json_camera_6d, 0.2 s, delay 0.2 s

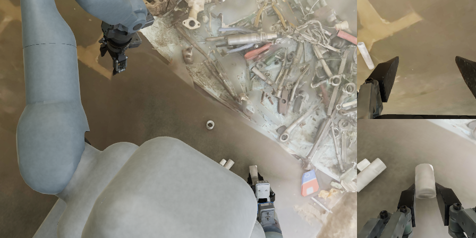R 242 180 1424, -2 -57 82, 100 -9 -4, 25. L -214 -167 1363, -30 34 89, 52 84 -14, 69. Camera 1467, 0 -17 -99
{"right": {"position": [0.242, 0.180, 1.424], "rotation": [-0.096, -0.815, -0.571, 0.995, -0.090, -0.038], "gripper": 0.025}, "left": {"position": [-0.214, -0.167, 1.363], "rotation": [0.800, -0.418, 0.431, 0.517, 0.844, -0.142], "gripper": 0.069}}

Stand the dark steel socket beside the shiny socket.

{"right": {"position": [0.221, 0.148, 1.389], "rotation": [-0.600, -0.639, -0.482, 0.790, -0.570, -0.227], "gripper": 0.000}, "left": {"position": [-0.214, -0.167, 1.363], "rotation": [0.799, -0.417, 0.432, 0.517, 0.844, -0.142], "gripper": 0.070}}
